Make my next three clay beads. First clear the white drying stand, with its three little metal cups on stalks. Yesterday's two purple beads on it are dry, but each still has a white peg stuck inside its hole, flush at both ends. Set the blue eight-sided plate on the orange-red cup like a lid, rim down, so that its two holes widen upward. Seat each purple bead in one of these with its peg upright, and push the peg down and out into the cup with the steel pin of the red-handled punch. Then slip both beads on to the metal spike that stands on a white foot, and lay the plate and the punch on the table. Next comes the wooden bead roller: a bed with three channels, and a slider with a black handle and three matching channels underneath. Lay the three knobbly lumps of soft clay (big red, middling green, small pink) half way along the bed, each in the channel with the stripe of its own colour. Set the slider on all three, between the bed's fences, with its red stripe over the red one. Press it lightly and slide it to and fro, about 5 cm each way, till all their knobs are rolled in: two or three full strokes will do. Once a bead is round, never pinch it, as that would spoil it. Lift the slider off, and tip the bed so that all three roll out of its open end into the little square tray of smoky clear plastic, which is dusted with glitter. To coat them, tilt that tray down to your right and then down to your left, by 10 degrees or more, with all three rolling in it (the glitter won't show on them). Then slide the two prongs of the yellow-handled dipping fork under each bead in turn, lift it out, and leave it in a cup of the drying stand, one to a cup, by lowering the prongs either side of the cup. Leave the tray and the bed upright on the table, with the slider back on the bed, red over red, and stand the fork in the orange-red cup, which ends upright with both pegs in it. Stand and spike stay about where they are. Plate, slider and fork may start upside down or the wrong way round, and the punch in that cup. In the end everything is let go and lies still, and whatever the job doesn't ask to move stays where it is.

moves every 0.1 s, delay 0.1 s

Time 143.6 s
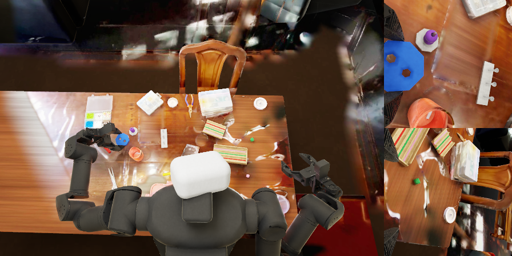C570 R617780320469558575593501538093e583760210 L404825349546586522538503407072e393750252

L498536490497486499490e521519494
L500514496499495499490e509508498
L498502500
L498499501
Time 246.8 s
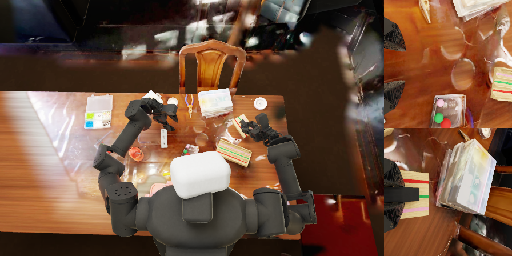C570 R572810372462570560585500553022e610759252 L478818370549587488477499403044e416750297

R491508479499487502490e513490489
R489515467498482501490e518485486
R488518455497478501490e521481484
R488520444495475501490e521479484
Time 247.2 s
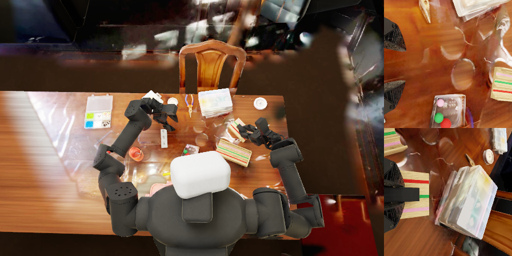C570 R567812363449569552572501570022e614755248 L478818370549587488477499403044e416750297

R491520439494475501490e520478486
R494517440494477501490e518479489
R498514448494481500490e513483492
R501510466496488500490e508490495
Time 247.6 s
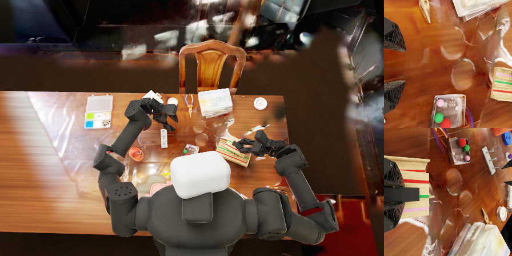C570 R562817338433570524541508591022e622747243 L478818370549587488477499403044e416750297

R501506485498496500490e503496498
R502504495
R501502498
hold
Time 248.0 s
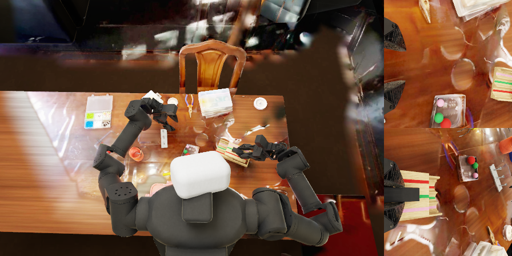C570 R562819335432570521537509592022e623745242 L478818370549587488477499403044e416750297

hold
R499501499
R497501500
R496501501
R495500502
R497500502
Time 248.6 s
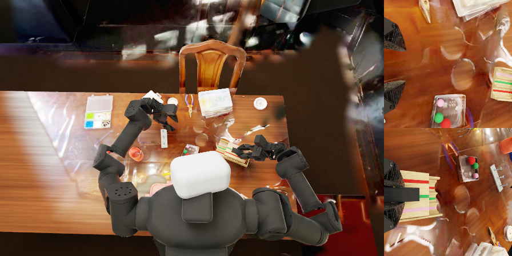C570 R562819335432570520537510592022e623745242 L478818370549587488477499403044e416750297

R496500502
R496501502
R495501502
R495501502
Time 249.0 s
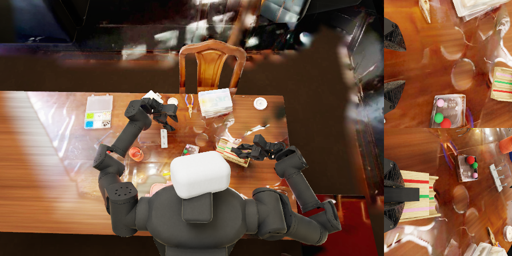C570 R560820335432570520537510592022e622746243 L478818370549587488477499403044e416750297

R495500502
R495500502
R495500502
R495501502500500499490
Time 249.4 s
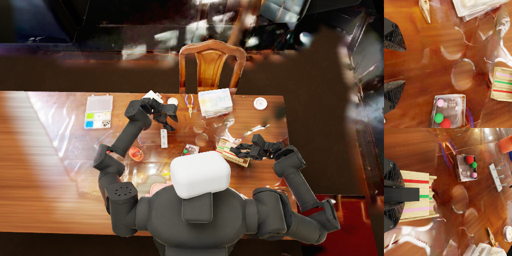C570 R559820336432570520537510592022e622747243 L478818370549587488477499403044e416750297

R497502501
R497502501
R499503501
R500504501
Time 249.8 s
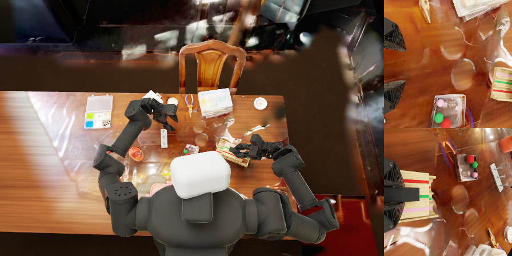C570 R558821336432571520537509592022e621747244 L478818370549587488477499403044e416750297

R500504501
R500503502
R501502504
R501501505
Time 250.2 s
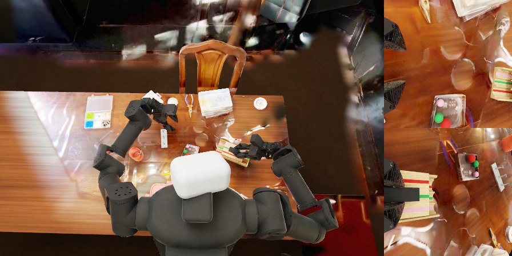C570 R558822337433571520538509592022e621748244 L478818370549587488477499403044e416750297

R500501503
R500501502
R500502500502500499490
R500503500504500499490
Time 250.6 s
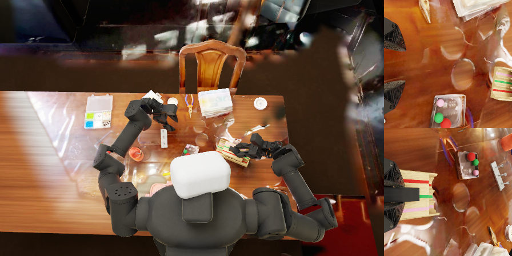C570 R558822338433571521537508592022e621748245 L478818370549587488477499403044e416750297

R500504499504500499490
R500505499
R499505499502500499490
R499505499
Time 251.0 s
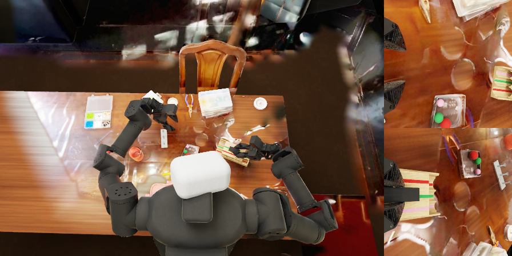C570 R558823338434571524537503593022e621748243 L478818370549587488477499403044e416750297

R499504498
R499503499501500500490
R500505499502501499490
R500506498
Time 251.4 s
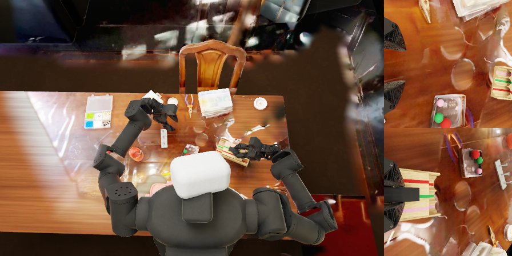C570 R558825337435571526538501593022e620748242 L478818370549587488477499403044e416750297

R499503498
hold
hold
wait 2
R499501499500499500540
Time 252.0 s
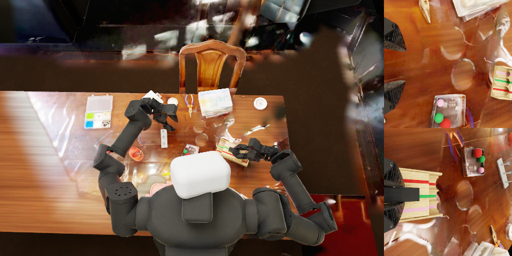C570 R558825337435571526538500592022e620749241 L478818370549587488477499403044e416750297

R499501499500499500540
R501501500500500500540
R502502500500501500540
R503502500500501500536
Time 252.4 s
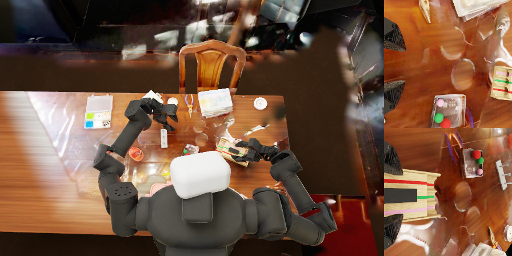C570 R557825337434571527537500593067e620749242 L478818370549587488477499403044e416750297

R503502499499500499525
R503502500499500499513
R502501500
hold
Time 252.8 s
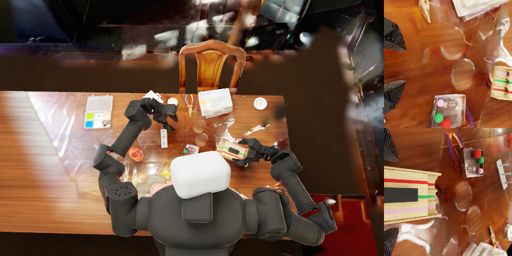C570 R558825337435571526538500593093e620749241 L478818370549587488477499403044e416750297

R501502500
R501502500
R502484500
R502467499
R491456500
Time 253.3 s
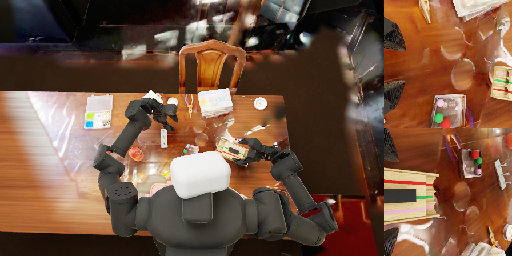C570 R558819337435571526538500593093e621747241 L478818370549587488477499403044e416750297

R481457498
R474456499
R475456500
R485472502
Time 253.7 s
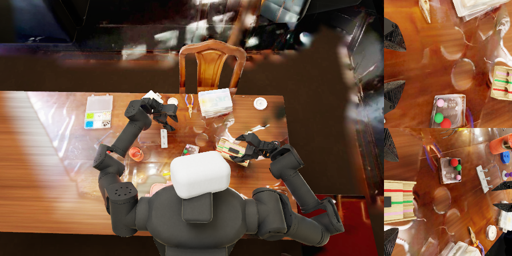C570 R550804336435571526538502593093e624744242 L478818370549587488477499403044e416750297

R496489503
R502501501
R502501501
R502501501
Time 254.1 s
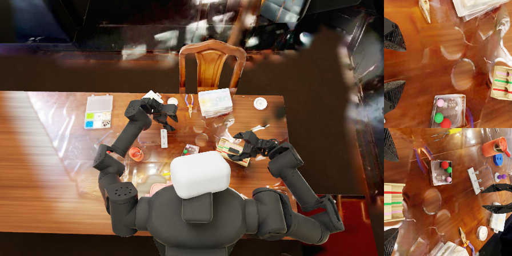C570 R548799337435571526537500593093e623745244 L478818370549587488477499403044e416750297

hold
R502501500
R502501500
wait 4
R500504500e498503500
R497515500498502499500e492511501
R489530498495502498500e483522504
R479540496493502497500e474530509
R467545495493500496500e466535514
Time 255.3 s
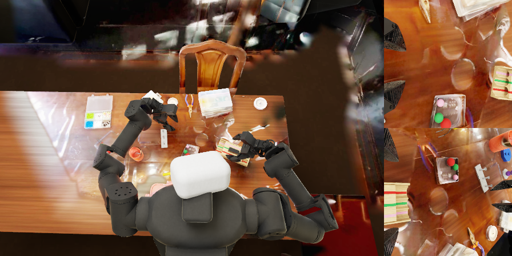C570 R545810337439575524541503591093e617752246 L478818370549587488477499403044e416750297

R454544494494498496500e459536519
R442539494495496495500e454534524
R435530494496494494500e451530528
R432519496499493494500e450524530
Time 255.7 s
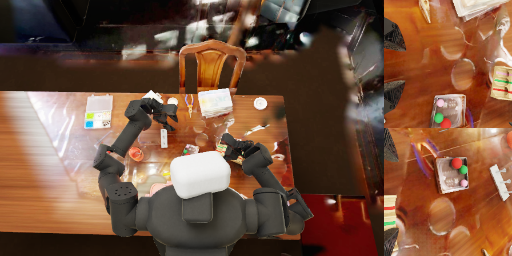C570 R526827335445582516538507592093e601764254 L478818370549587488477499403044e416750297

R436510498501492494500e454518529
R444503498503492494500e460512526
R456498500504494495500e469507520
R472497499502496497500e481503513
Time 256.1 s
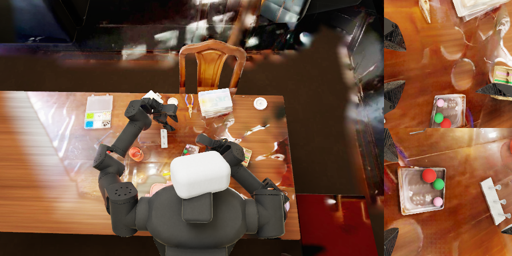C570 R505829336452586515530501595093e586770263 L478818370549587488477499403044e416750297

R488498500e492501506
R498500500
hold
hold
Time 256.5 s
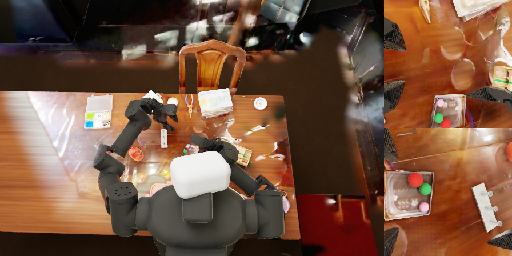C570 R502829336452587515529500596093e582771266 L478818370549587488477499403044e416750297

hold
R494510502e495502499
R485526504e485504499
R483530503500499500500e483504499
R491518500e491502499
R497506499
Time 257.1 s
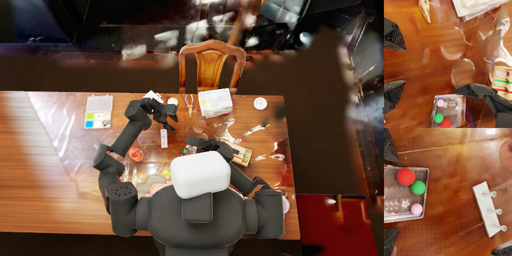C570 R497837337452587514528500596093e578772266 L478818370549587488477499403044e416750297

R499500500
hold
hold
R499500500500500501460
R499500500500500501460
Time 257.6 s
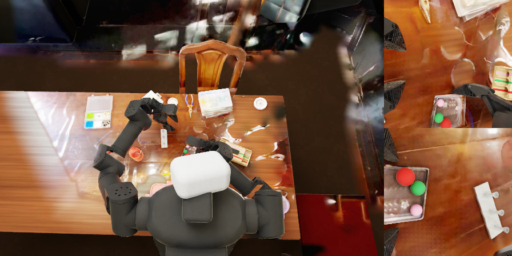C570 R497837337452586514527500596089e578772266 L478818370549587488477499403044e416750297

R500500500500500500460
R501501500500500499460
R501501500500500500460
R501500500499500500460
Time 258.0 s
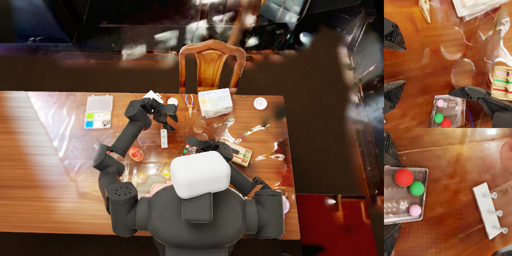C570 R497837337452586514527500596081e577772266 L478818370549587488477499403044e416750297

R501495500497501494490
R501489500496501489490
R497490502499499493490
R496494503
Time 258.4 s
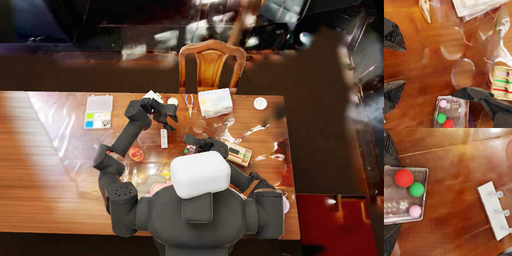C570 R497835337460591511528501596081e575771272 L478818370549587488477499403044e416750297

hold
hold
hold
hold
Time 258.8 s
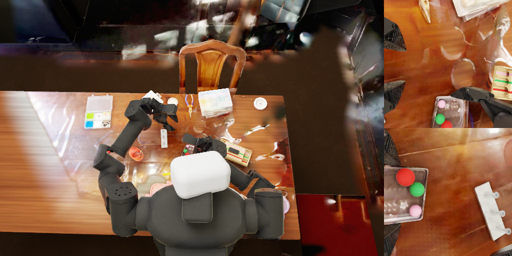C570 R497835337460591511528501596081e576770274 L478818370549587488477499403044e416750297

R500497501500496500490
R499495501500491500490
R500494502500489500490
R501495501500490500490
R501494501500490500490
